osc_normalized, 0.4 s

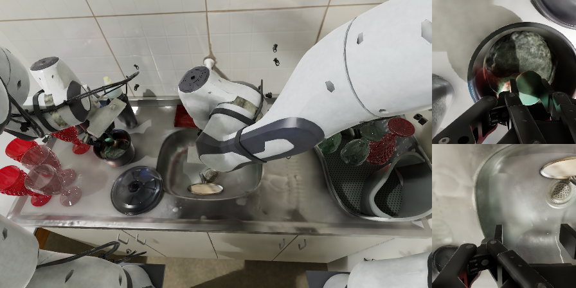R 388 18 277, 11 -17 -98, 14 98 -15, 67. L 461 456 233, 0 -1 -100, -93 36 0, 29. Camera 2 -1 914, 55 8 -83, 4 -100 -7

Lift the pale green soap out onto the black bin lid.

[-0.040, -0.330, 0.131, 0.056, 0.002, -0.046, -1.00, 0.043, -0.224, 0.057, 0.003, -0.002, 0.034, 0.99]
